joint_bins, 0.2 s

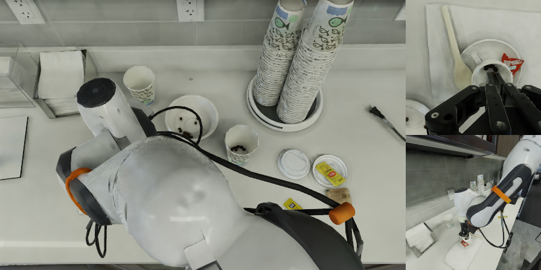R joints 31 31 7 -109 -7 140 25, 499 390 73, 0 -1 -100, -31 95 -1, 8. Camera 204 157 893, 44 7 -89, 14 -99 -1

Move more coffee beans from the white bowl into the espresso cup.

128 130 127 128 128 130 128 1
